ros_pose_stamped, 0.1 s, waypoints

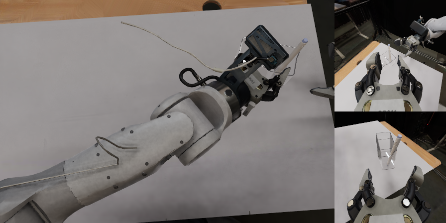R 451 -338 86, 46 85 -24, 88 -48 0, 90. L 432 -210 209, 54 -79 -30, -83 -56 0, 44. Camera 167 19 921, 25 -2 -97, -8 -100 0
right_pose: {position: {x: 0.4515, y: -0.3377, z: 0.0864}, orientation: {x: -0.678, y: -0.403, z: -0.528, w: 0.315}}
right_gripper: {position: 0.0899}
left_pose: {position: {x: 0.4318, y: -0.2103, z: 0.2089}, orientation: {x: 0.713, y: -0.378, z: 0.522, w: 0.276}}
left_gripper: {position: 0.0443}

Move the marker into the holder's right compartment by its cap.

finished: true
